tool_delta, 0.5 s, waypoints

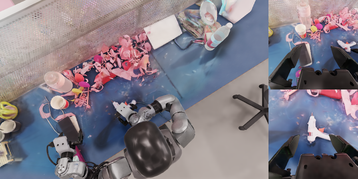R -51 877 76, -42 82 38, 66 -1 75, 82. L -295 763 -34, -13 57 81, 98 -2 18, 82. Camera 952, 0 98 22, 100 0 0

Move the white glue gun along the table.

R520496539497499504477
